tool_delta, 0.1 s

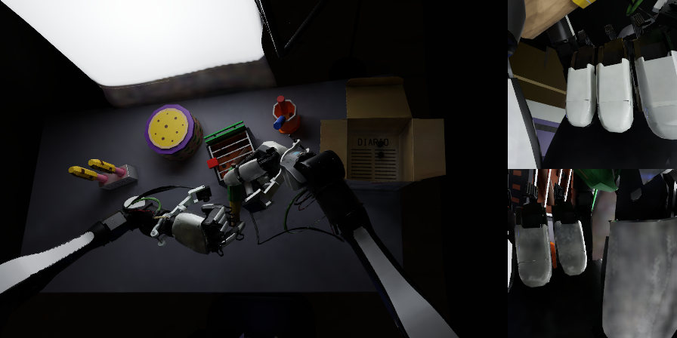R -184 667 140, -99 -4 15, -4 -88 -48, 27, tips 40 97 68, 43 44 73, 22 73 5, 37 71 -9, 48 71 -25. L -188 730 39, 55 79 -28, 69 -62 -37, 17, tips 44 -92 69, 44 -48 71, 22 -72 11, 34 -72 -3, 47 -70 -18. Camera 867, -19 96 22, 98 20 0

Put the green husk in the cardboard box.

R455504505498493497473t500500500r500500500 L497502504499498500483t500500500i500501500l500500500
